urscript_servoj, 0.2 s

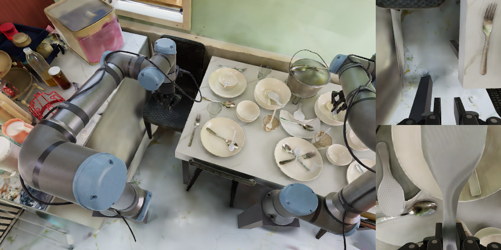R joints -110 -106 -94 -85 93 9, 444 -677 161, -20 11 -97, -50 -87 0, 18. L joints -105 -88 -103 -89 91 1, 375 150 233, -14 4 -99, -27 -96 0, 19. Camera -177 30 1049, 49 2 -87, 5 -100 0
servoj([-1.9237, -1.8440, -1.6323, -1.4824, 1.6274, 0.1587]) # right
rq_move(203) # right
servoj([-1.8276, -1.5298, -1.8033, -1.5472, 1.5843, 0.0097]) # left
rq_move(201) # left

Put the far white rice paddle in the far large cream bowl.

servoj([-1.9201, -1.8713, -1.5956, -1.5043, 1.6336, 0.1781]) # right
rq_move(255) # right
rq_move(200) # left
